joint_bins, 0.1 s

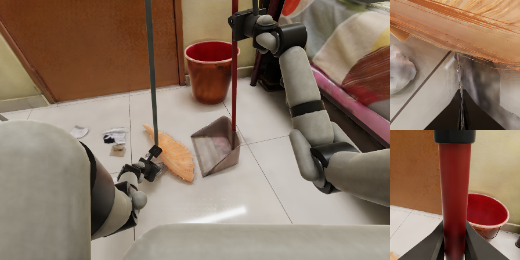R joints -27 1 -6 -103 7 42 -15, 737 -56 594, 90 42 -12, 43 -90 8, 18. L joints -10 1 22 -42 -42 0 -40, 542 242 22, 49 -33 -81, -57 -82 -1, 2. Torso joints 67. Base. Camera 64 56 798, 69 1 -73, 1 -100 0

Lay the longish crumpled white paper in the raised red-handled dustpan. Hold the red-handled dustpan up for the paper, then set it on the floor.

128 128 128 128 128 128 128 0 130 128 128 125 129 128 127 0 128 128 128 128
